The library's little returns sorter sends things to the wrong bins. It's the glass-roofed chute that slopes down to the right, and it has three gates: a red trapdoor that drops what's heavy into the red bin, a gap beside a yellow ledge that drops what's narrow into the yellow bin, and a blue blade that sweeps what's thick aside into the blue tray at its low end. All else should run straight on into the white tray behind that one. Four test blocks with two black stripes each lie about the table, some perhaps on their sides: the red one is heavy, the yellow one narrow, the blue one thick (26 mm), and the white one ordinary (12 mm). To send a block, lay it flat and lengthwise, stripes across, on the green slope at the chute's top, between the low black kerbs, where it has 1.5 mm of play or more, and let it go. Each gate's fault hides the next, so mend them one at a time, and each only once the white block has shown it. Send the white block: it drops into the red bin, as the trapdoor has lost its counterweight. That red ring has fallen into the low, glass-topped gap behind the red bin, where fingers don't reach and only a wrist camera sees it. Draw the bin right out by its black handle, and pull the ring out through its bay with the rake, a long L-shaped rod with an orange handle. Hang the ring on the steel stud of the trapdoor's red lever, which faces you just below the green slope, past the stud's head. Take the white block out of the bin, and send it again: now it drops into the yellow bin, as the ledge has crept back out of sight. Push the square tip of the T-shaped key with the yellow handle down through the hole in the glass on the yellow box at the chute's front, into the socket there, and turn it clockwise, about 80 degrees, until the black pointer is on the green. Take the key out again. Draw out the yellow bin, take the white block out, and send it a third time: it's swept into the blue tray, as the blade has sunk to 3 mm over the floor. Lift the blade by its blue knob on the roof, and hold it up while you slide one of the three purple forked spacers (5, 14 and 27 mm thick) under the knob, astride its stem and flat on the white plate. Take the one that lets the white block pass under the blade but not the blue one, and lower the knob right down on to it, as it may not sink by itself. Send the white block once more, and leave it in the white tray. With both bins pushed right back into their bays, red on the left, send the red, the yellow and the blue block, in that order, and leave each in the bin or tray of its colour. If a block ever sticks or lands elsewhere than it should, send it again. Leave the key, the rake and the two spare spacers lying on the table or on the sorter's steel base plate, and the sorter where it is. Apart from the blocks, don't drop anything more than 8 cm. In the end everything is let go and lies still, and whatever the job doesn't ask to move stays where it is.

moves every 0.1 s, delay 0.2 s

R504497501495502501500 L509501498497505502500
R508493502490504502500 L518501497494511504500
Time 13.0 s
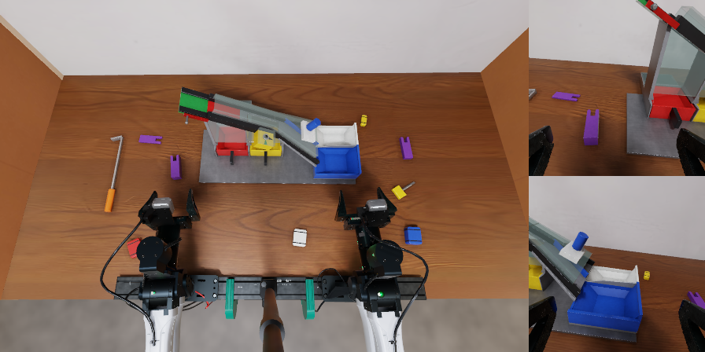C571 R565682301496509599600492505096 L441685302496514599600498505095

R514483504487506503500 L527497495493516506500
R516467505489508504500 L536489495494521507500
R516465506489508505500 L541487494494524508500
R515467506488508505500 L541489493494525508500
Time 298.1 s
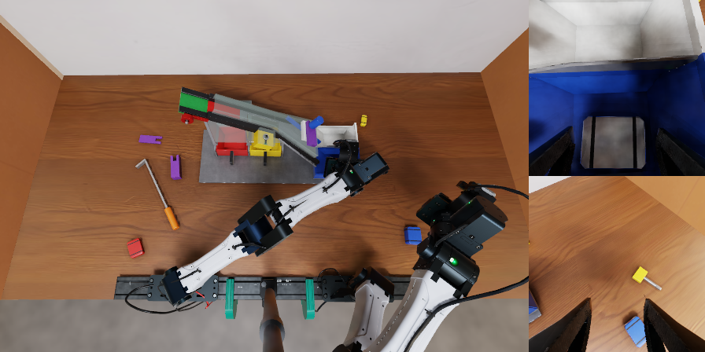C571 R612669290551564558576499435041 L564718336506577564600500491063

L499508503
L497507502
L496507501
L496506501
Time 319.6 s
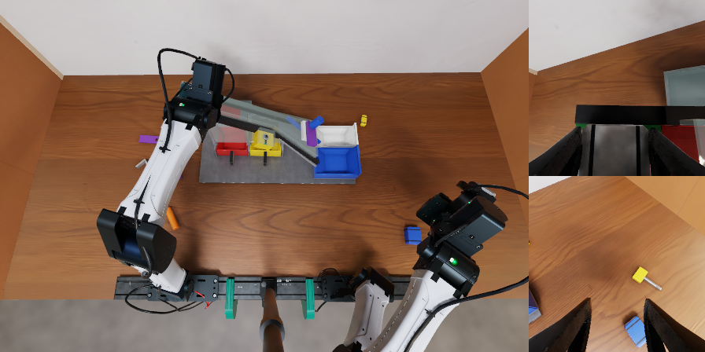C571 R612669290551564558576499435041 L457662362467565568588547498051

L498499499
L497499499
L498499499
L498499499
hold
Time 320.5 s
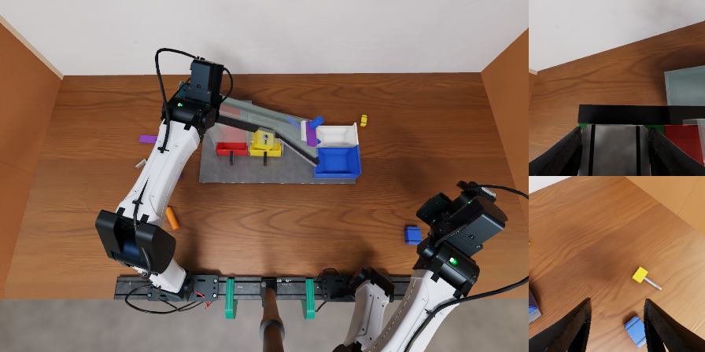C571 R612669290551564558576499435041 L456662362467565568588547498051

L506496502
L509495502503502498500
L509495502502502498500
L507496502
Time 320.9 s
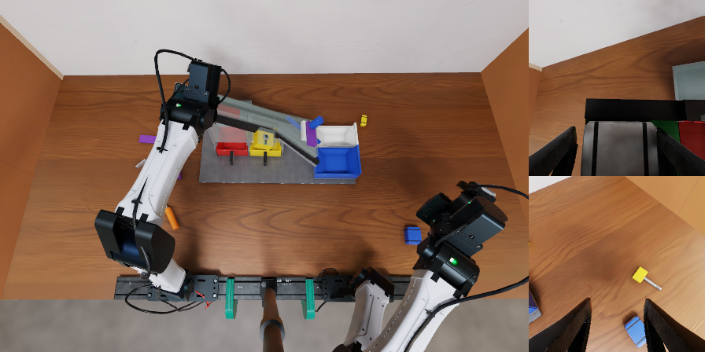C571 R612669290551564558576499435041 L454663361464565566587550499059

L509491501
L511486500
L514479498
L516474498503501498500
L513480500503500498500
L509488501503499498500
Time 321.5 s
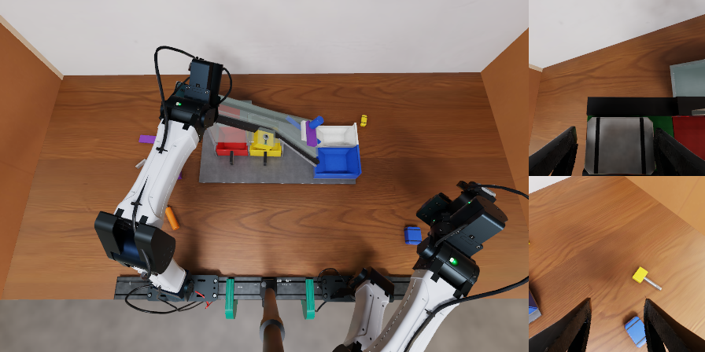C571 R612669290551564558576499435041 L455660360464566566587550497059

L506494501
L505496501
L506497502
L506497502
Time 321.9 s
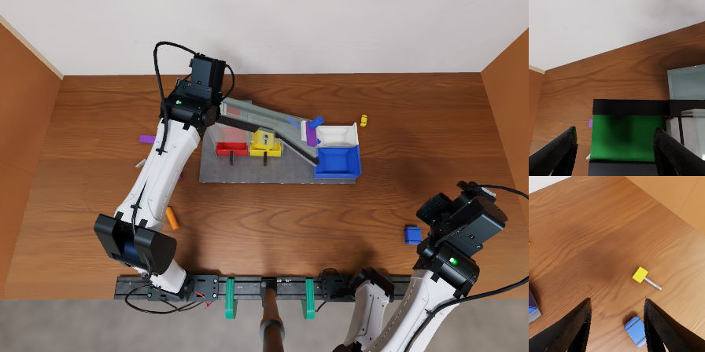C571 R612669290551564558576499435041 L457657360464565568587550498059

L505497502
L503499501
L501502501
L501503501
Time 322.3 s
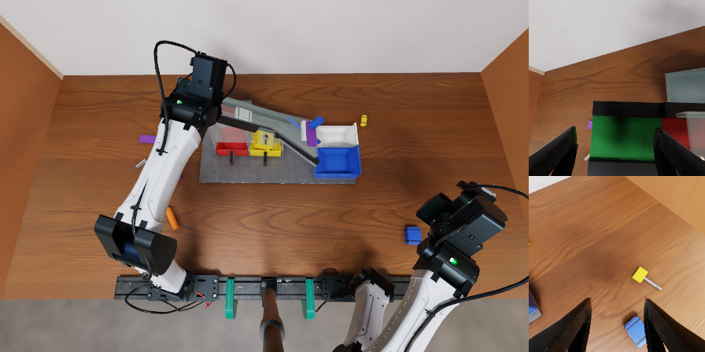C571 R612669290551564558576499435041 L458656360465564569587549499059

L501503501
L500503501
L500503501
L500504501
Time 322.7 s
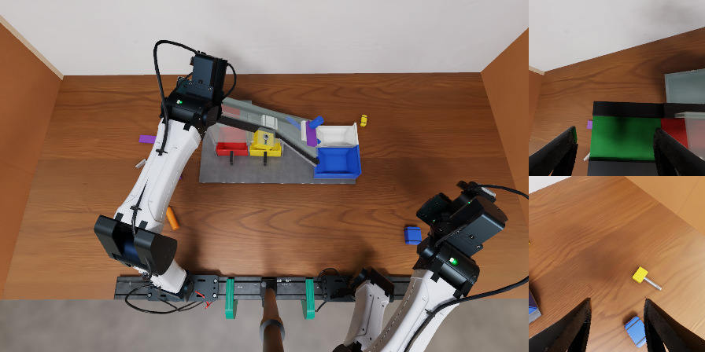C571 R612669290551564558576499435041 L458655360465564569588548500059

L500503501
L500503501
L500502501
hold
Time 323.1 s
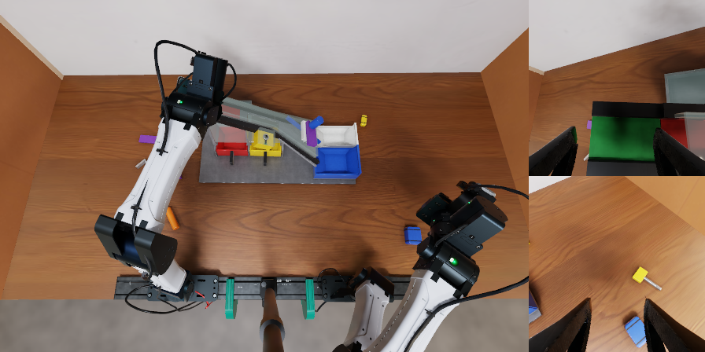C571 R612669290551564558576499435041 L458656360465564568588548499059

hold
hold
hold
L495496486499495498500
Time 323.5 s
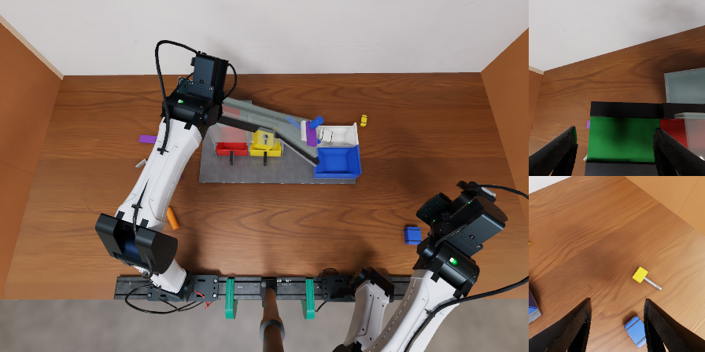C571 R612669290551564558576499435041 L458656360465564568588548499059

L489492472499490495500
L490489475502490495500
L489480471506487493506
L486479462506484492506
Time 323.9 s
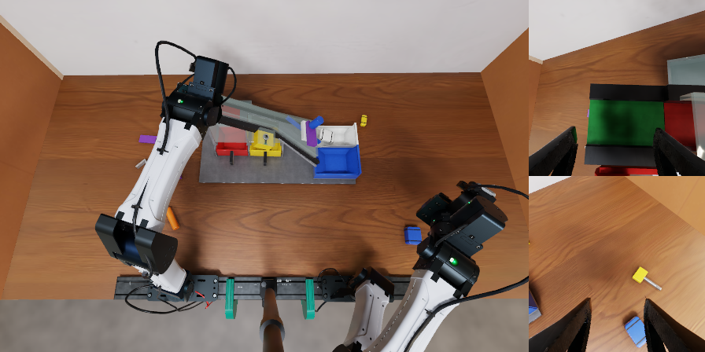C571 R612669290551564558576499435041 L456658356462568563588548500059

L485482461505483492500
L483487460506481491505
L482492458505480491505
L484496464505482493500
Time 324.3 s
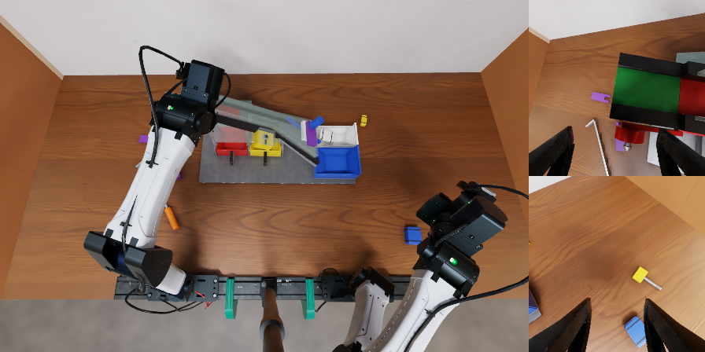C571 R612669290551564558576499435041 L453653346458569558589543514065

L484498464506481492505
L482502461505479492505
L484503467504482494500
L483505468506481494500
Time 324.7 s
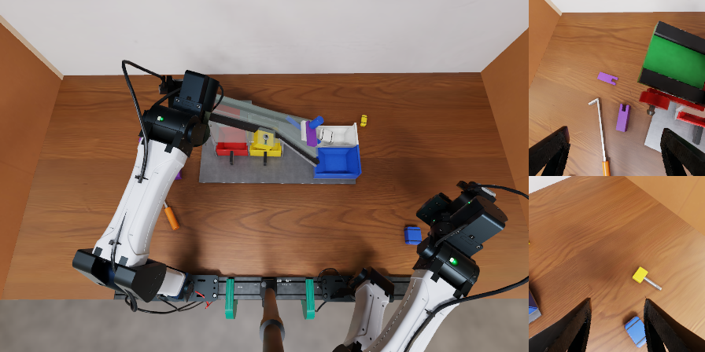C571 R612669290551564558576499435041 L448652335453572551588536530071

L480510464505479494500
L482509468504482495500
L481511470506481494508
L478517467506479495508
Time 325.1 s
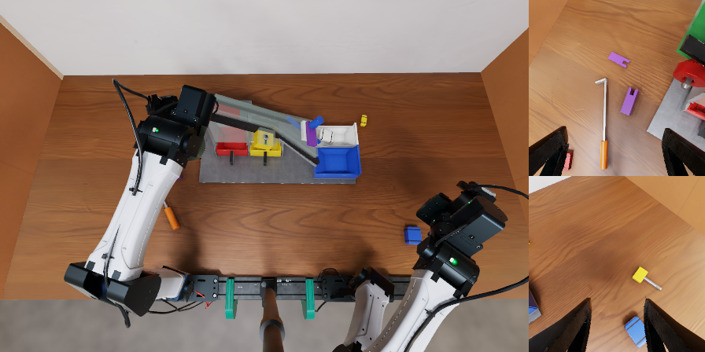C571 R612669290551564558576499435041 L444655325448574544583531546072

L480516471504481496500
L478518471505480496505
L476522470505478496505
L478520472505481497500
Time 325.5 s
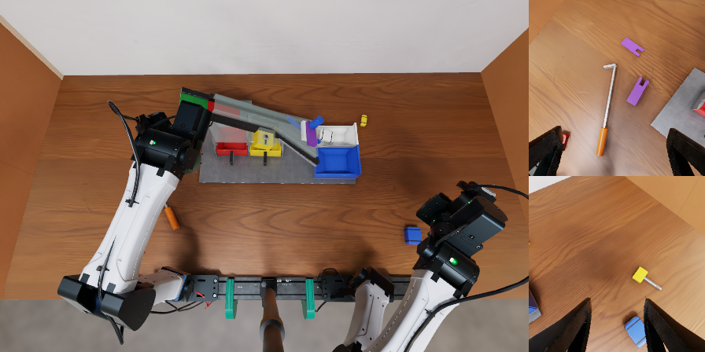C571 R612669290551564558576499435041 L440660317445575537576526560081

L479522473506480497500
L478526472506479497500
L479523475505480497500
L479525475505480498508
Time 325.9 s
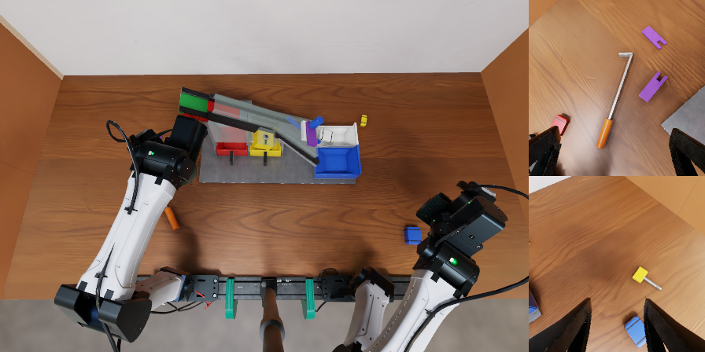C571 R612669290551564558576499435041 L435667309442577528565522573084

L479528474506479498508
L481526475505481498500
L480527474506480498500
L480530473506479498500
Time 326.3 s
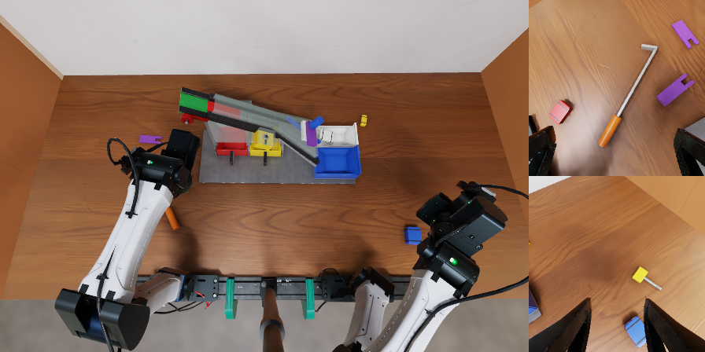C571 R612669290551564558576499435041 L429676303439577519550518585091

L481528473505481499500
L482529473504481499500
L481530472505480499500
L482528473504481499500
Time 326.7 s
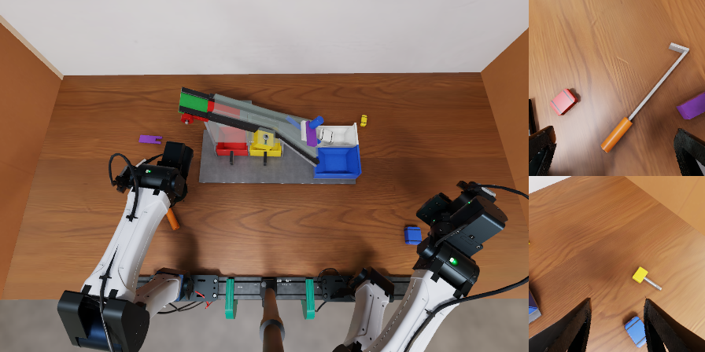C571 R612669290551564558576499435041 L424684296438577511533514593091

L482529472505481499500
L482531471505480500500
L484527471504482500500
L484527470503481500500
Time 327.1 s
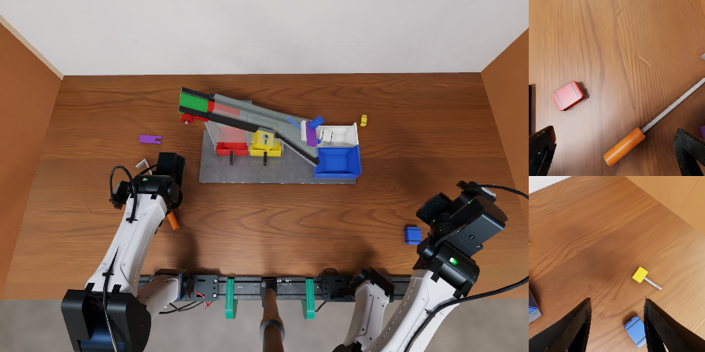C571 R612669290551564558576499435041 L419692291437577503518510598091

L483529468504480500500
L485526470503482500500
L486524470503483501500
L487522472503484501500
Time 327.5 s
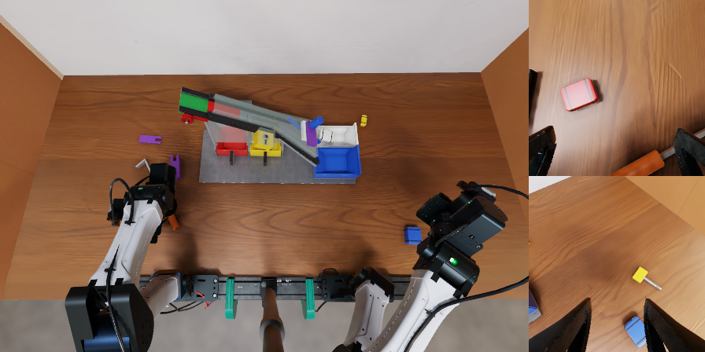C571 R612669290551564558576499435041 L413702283437577493496507600091

L487522471502485501500
L490517475502487501500
L492515477501489501500
L493513479500491501500
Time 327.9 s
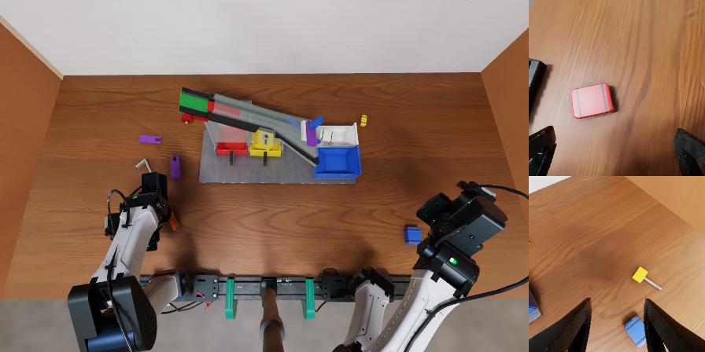C571 R612669290551564558576499435041 L409708277438577486481503598091

L494512480500492501500
L495511481499493501500
L496510482499493501500
L496510482499493501500
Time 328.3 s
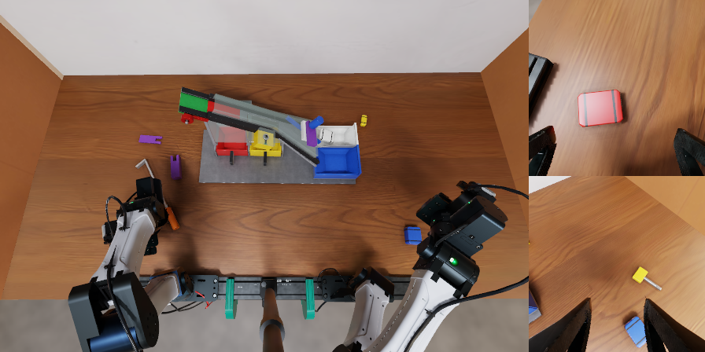C571 R612669290551564558576499435041 L407711273439578482473500596091

L495510482499494501500
L496509483499494501500
L498507485498496501500
L499506487498497501500
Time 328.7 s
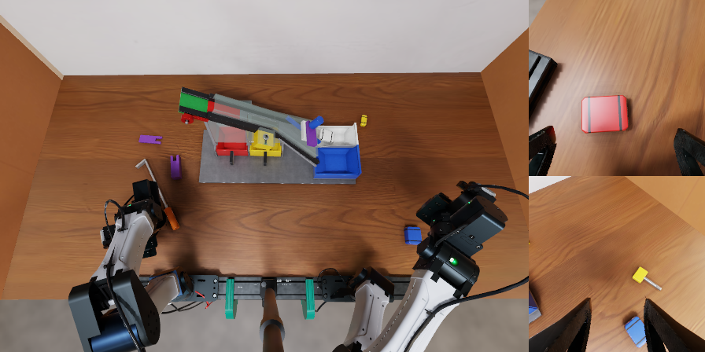C571 R612669290551564558576499435041 L405712271440578480467499595091

L499506487498498501500
L499506487498498501500
L499505488497498501500
L499503492
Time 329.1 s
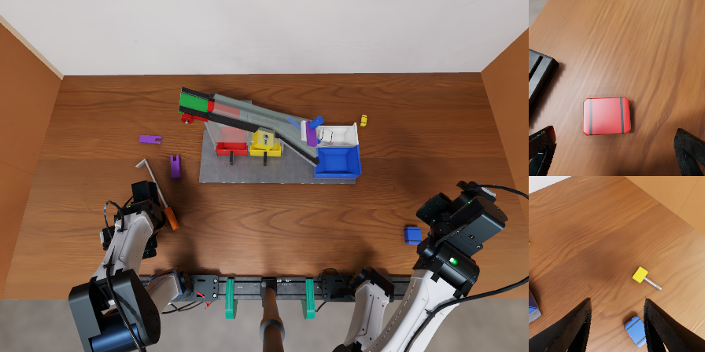C571 R612669290551564558576499435041 L405713270440577479466499594091

L499501496
L500501497
hold
hold
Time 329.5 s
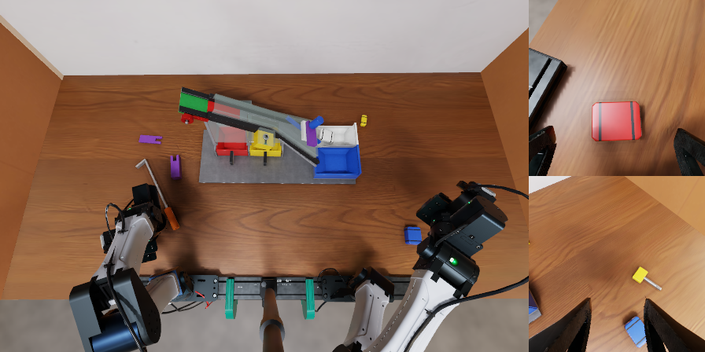C571 R612669290551564558576499435041 L405714268440577477465500594091

hold
hold
L497509499500498500500
L494515499501497500500
L496515497499497499500
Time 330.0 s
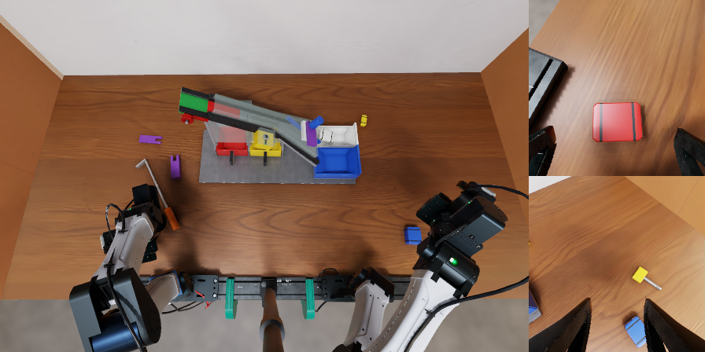C571 R612669290551564558576499435041 L404714268440576477464500593091

L497513496
L497512498
L497512498498500498500
L498511498
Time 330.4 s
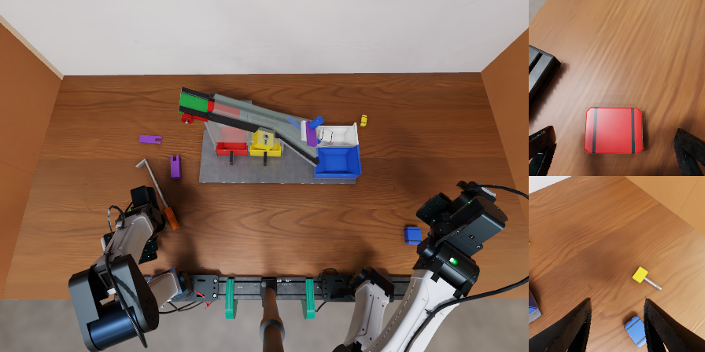C571 R612669290551564558576499435041 L403718268440576476461498592091

L499508498498500498500
L500508498
L500509499
L499510499
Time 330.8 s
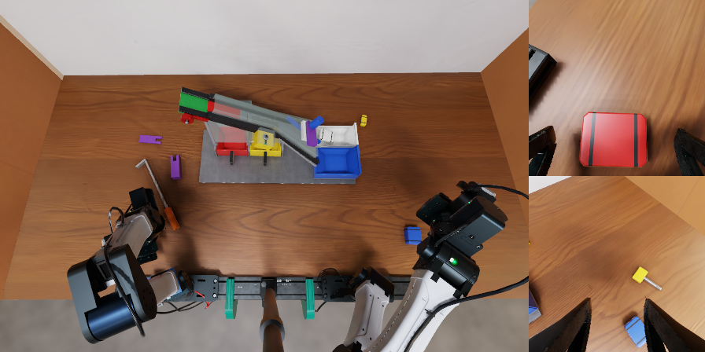C571 R612669290551564558576499435041 L401722267441576475459498591091

L500508498498502498500
L501505498498502498500
L501503499498502498500
L501502500
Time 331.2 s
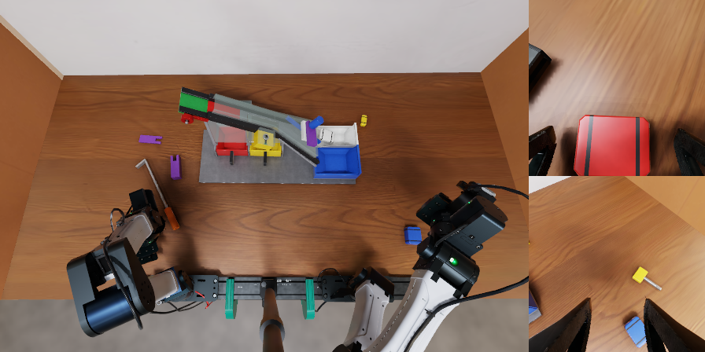C571 R612669290551564558576499435041 L401724267441576475458498591091

L501502500
L501502501
L501502501
hold
